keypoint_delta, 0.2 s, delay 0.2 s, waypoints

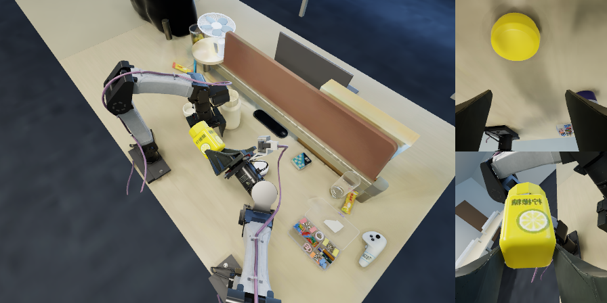R -40 552 328, -59 -25 77, 43 70 56, 54. L -76 778 527, 5 100 -6, 91 -2 41, 87. Camera 877, -1 86 51, 100 1 0

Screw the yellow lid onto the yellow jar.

R500500499518529525483471478 L494513501490504513482497510
